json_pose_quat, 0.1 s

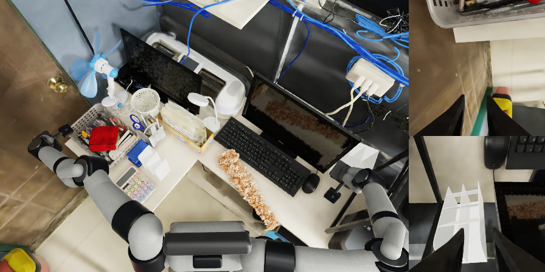R 259 -516 228, 28 -22 -93, 64 77 1, 31. L 413 640 178, 21 18 -96, -71 -65 -28, 24. Camera -28 -6 1270, 41 1 -91, -1 -100 -2
{"right": {"position": [0.259, -0.516, 0.228], "rotation": [0.172, 0.335, 0.924, -0.058], "gripper": 0.031}, "left": {"position": [0.413, 0.640, 0.178], "rotation": [0.128, -0.906, 0.399, -0.060], "gripper": 0.024}}

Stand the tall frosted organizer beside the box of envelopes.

{"right": {"position": [0.262, -0.542, 0.232], "rotation": [0.170, 0.331, 0.927, -0.056], "gripper": 0.032}, "left": {"position": [0.412, 0.640, 0.177], "rotation": [0.129, -0.906, 0.400, -0.059], "gripper": 0.025}}
